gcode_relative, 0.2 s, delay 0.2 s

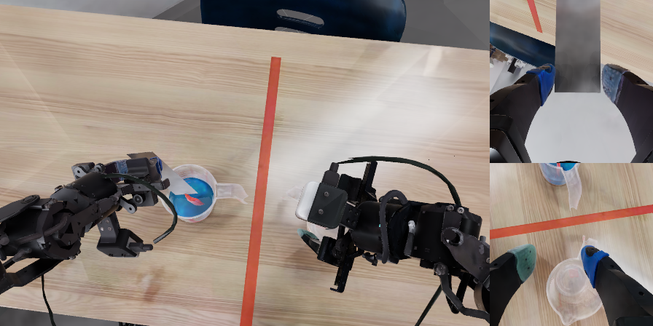R 262 -60 184, 19 62 -76, 98 -18 10, 40. L 305 179 181, 63 -22 -74, -8 93 -35, 42. Camera 141 9 763, 30 4 -95, 13 -99 0

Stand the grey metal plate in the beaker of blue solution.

T1 G91 G1 X0.1 Y0.2 Z0.3 A0.1 B-0.3 C0.4 S39.6
T2 G91 G1 X0.0 Y0.0 Z0.0 A0.0 B0.0 C0.0 S32.8
